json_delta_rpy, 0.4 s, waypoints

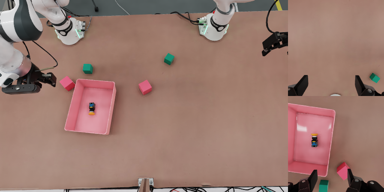R 528 -435 329, -1 0 -100, 5 -100 0, 62. L 505 498 503, 0 -1 -100, -5 -100 1, 89. Camera 849 24 1054, -33 -1 -94, 2 100 -2

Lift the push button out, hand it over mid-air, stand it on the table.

{"right": {"position": {"x": 19.1, "y": 103.1, "z": -130.6}, "rotation": {"roll": 0.1, "pitch": -0.3, "yaw": -2.1}, "grip": 0.70}}
